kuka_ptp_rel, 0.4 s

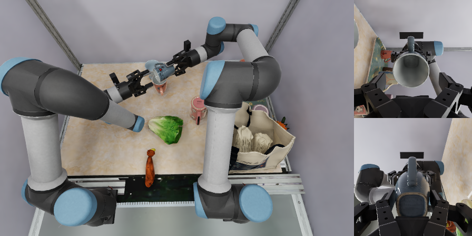R joints -185 -41 60 -19 -35 -90, 578 -13 236, -50 86 0, 0 0 -100, 55. L joints -202 -51 124 -254 -128 -90, 526 73 240, 50 -86 0, 0 0 100, 85. Camera -7 -45 909, 44 0 -90, -2 -100 -1

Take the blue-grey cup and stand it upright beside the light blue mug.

R: GRIP(15.8)
L: PTP_REL {A1 -1.82, A2 1.00, A3 -2.27, A4 1.33, A5 1.85, A6 -0.01}
L: GRIP(85.0)
